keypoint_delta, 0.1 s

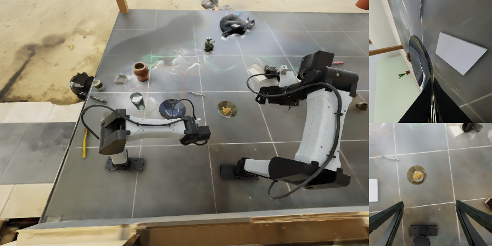R 382 445 344, 3 89 45, 100 0 -5, 98. L -30 597 319, -28 57 77, 10 82 -57, 4. Camera 750, 3 89 45, 100 -3 0

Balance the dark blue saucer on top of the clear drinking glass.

R500500500496500500504500500 L496472498510485515509491507
